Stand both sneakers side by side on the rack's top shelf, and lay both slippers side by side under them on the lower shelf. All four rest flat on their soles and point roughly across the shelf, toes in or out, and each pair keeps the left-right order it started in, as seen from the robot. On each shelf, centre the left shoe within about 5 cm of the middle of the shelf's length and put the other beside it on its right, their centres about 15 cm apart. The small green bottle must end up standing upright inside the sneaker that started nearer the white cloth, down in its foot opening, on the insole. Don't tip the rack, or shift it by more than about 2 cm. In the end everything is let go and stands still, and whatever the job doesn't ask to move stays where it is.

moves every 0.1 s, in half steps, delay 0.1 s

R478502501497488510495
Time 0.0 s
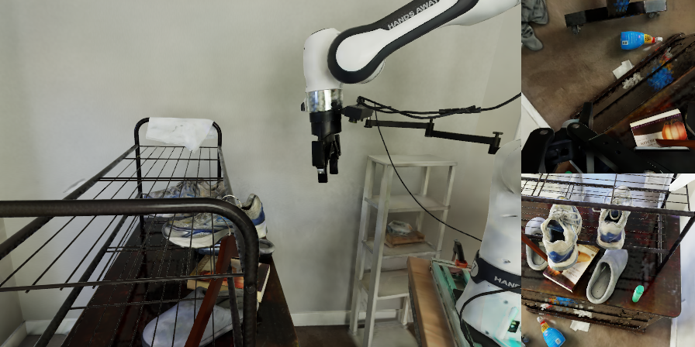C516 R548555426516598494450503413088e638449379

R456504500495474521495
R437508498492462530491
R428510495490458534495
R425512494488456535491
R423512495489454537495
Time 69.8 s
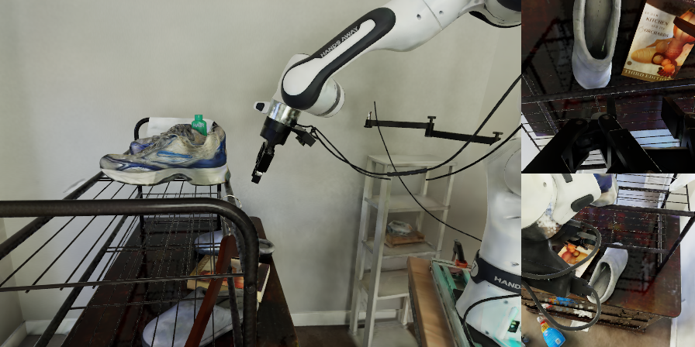C516 R499565448465594501500501400049e610452392

R517600490495512521500
R519604496495508523500
R521602502496506525500
R524600520498506526500
R526596533500506527500
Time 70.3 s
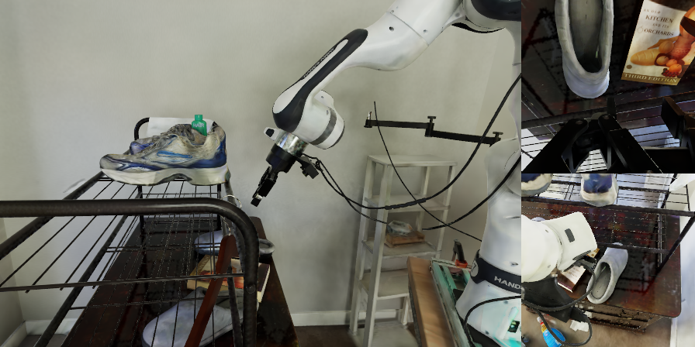C516 R501583447451587499494496400049e602456395

R522586538501506526500
R519576555508506529500
R516568560514506530500
R513558560515504531500
R507540544512504524500
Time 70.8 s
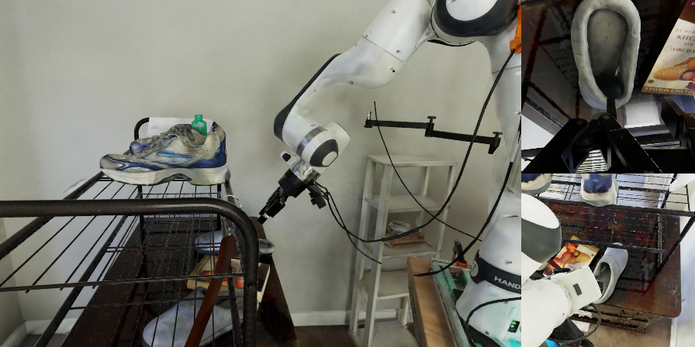C516 R506598456437578505491499400049e594461401

R507530541511502519500
R507520537510502517500
R508516531507504517500
R510516527506504515500
R512514524505504514500
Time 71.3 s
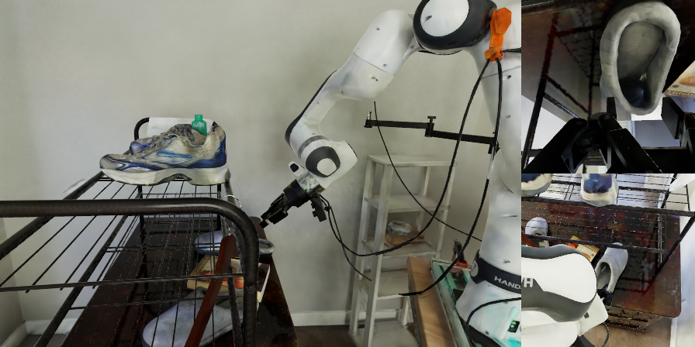C516 R507603464430571510490504401049e590465406

R509512520506504513500
R509510516505504511500
R509508516505504511500
R508508514504504509500e489506498
R508508514504504509500e488506496
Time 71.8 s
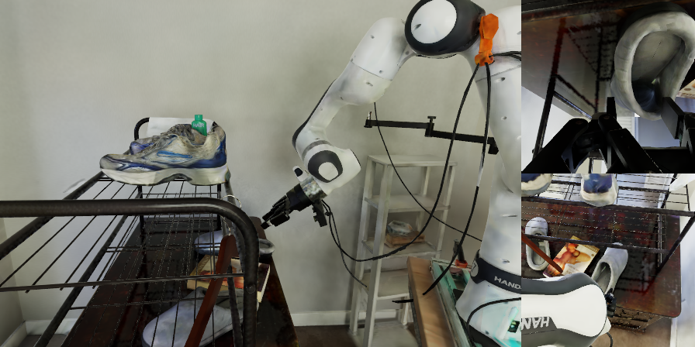C516 R508605467427567512489506401049e589467408

R507506507503504508500
R503504498502504506500
R503502493
R501498492
R504498492
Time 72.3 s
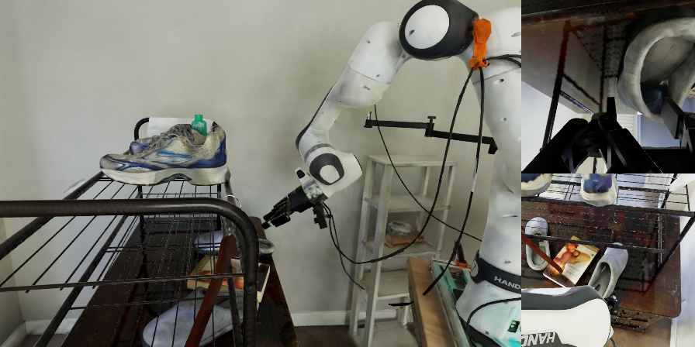C516 R508606469425565513489507401049e587468408

R504498492
R504498492
R507500493
R507500493
R507498495
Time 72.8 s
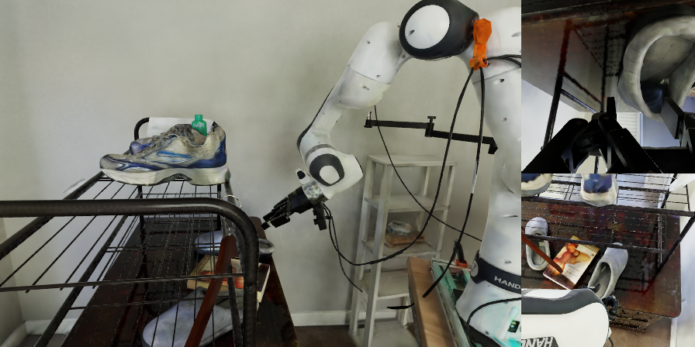C516 R508607469425564515487507401049e587468408

R503496498
R500494497
R499494498
R499494498
R499494498
R500494500
R502496499
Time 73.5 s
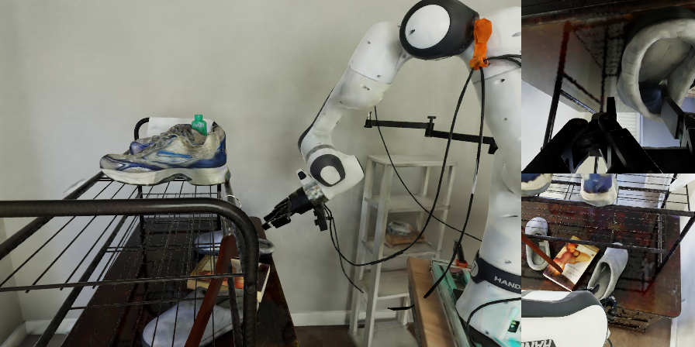C516 R509606469425564515487507401049e587468408

hold
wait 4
R488520504
R476540507499498498500
R463560509
R453578513
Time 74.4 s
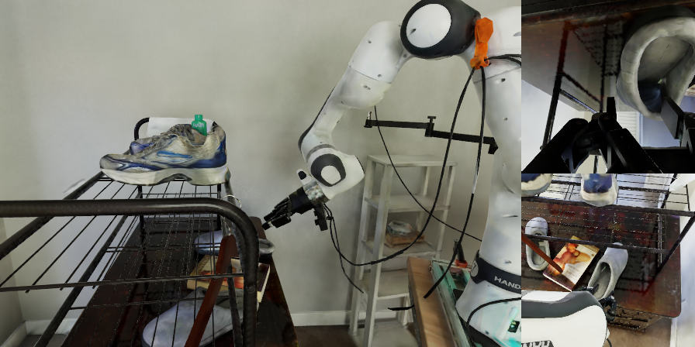C516 R508607468424564514487507401049e586469408

R449582514e420572505
R452580515e420574498
R457570516
R462560515
R468548518
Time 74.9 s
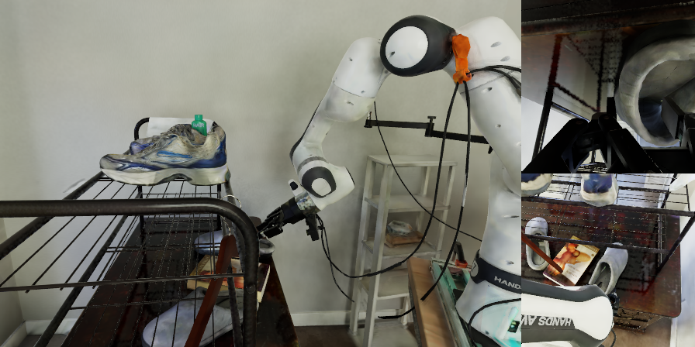C516 R502617468424564513489508401049e578476408

R474540518e456546490
R481532518e463538489
R485526513
R486522508
R489520508
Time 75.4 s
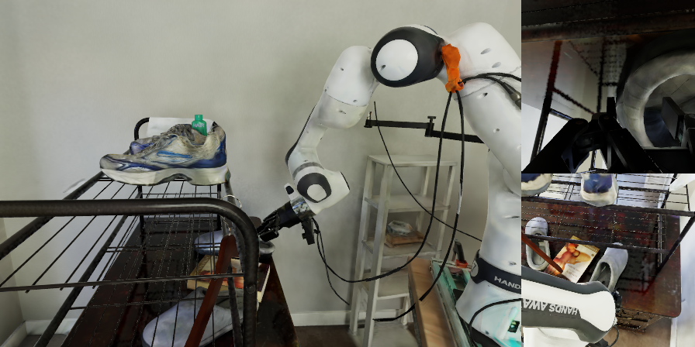C516 R500620470425564514489509401049e574480407

R490518510
R491518509
R490520507497502500460
R492518503499500498460
R494512502499500498460
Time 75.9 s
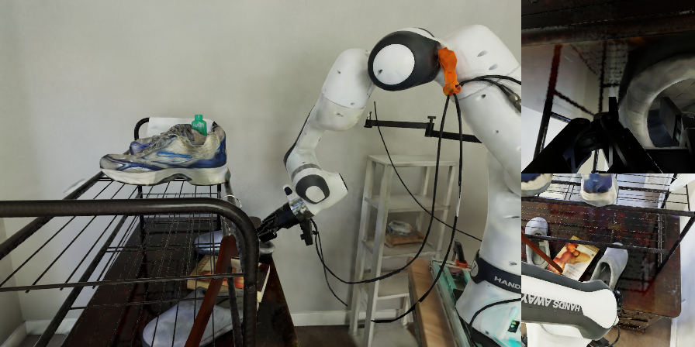C516 R499622471425564514488507401036e572482406

R496506501500500500464
R501504504502500499474e486508480
R500504497499498498483e484508477
R502502496499498498488
R504502495499498498489
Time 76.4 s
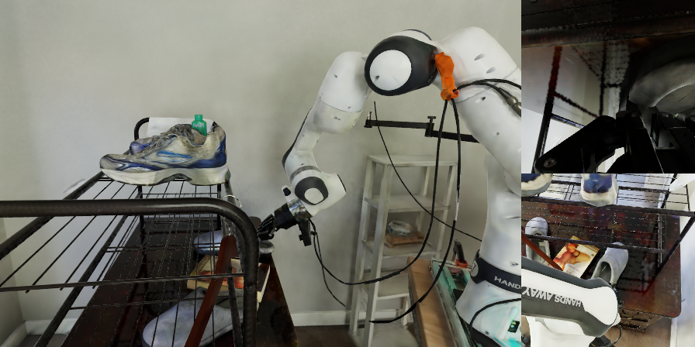C516 R498622471425564514488507401011e570483405

R509476496500498500489
R515450494500498500489
R515450494e523462481
R514452492e523462481
R514460488
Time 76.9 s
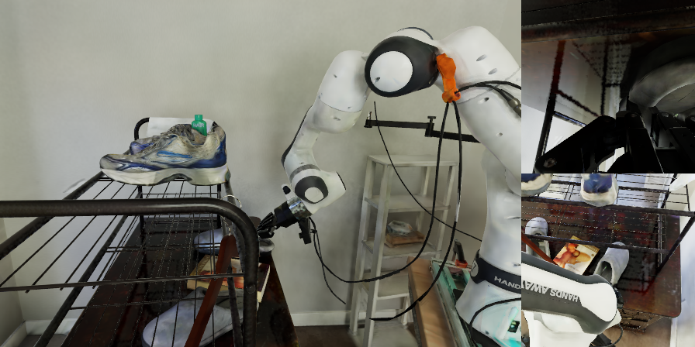C516 R498620473425565515488508401011e570483402

R513468484
R514472485
R514474488
R510472490
R505476494
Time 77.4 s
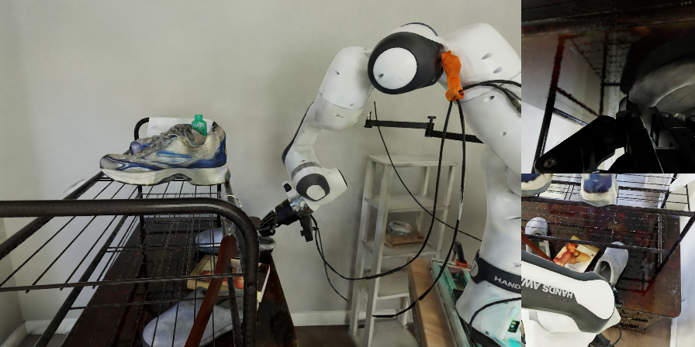C516 R500618471425565513489508401011e571481401

R502484496
R502494499
hold
R500506503
R498506504
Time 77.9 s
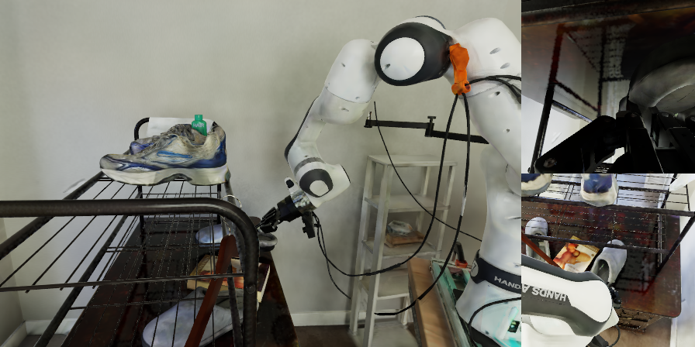C516 R500615470425565513489507401011e573478401

R496506505
R496506505
R495506503
R495506503
R494506502
R494506502
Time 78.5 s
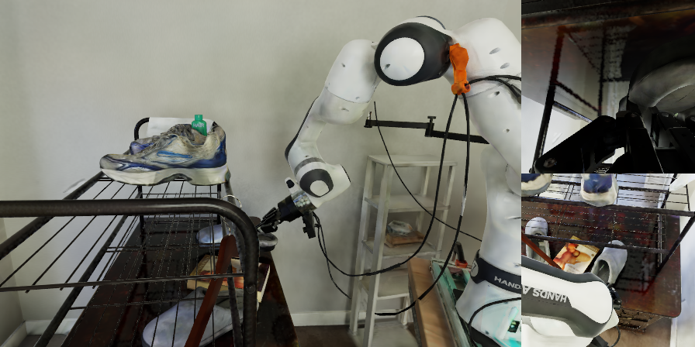C516 R500615470425565513489507401011e573478401

R522500514500496500490
R552496525500492500490
R577490536500490500490
R571486531498494501490
R577480526500492503490
